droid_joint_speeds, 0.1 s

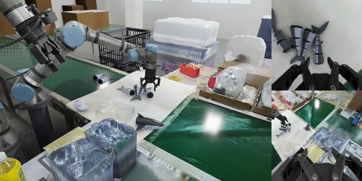R joints -73 -54 -111 -79 84 14, 369 -260 438, 48 1 -88, 2 -100 0, 88. L joints -76 -137 -65 -69 89 -78, 781 250 55, 0 0 -100, 100 3 0, 67. Camera 600 -915 681, 6 88 -47, 100 -7 0

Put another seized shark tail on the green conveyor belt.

[0.00, 0.00, 0.00, 0.00, 0.00, 0.00, 0.00, 0.00, -0.06, -0.04, 0.10, 0.00, 0.00, 0.24]
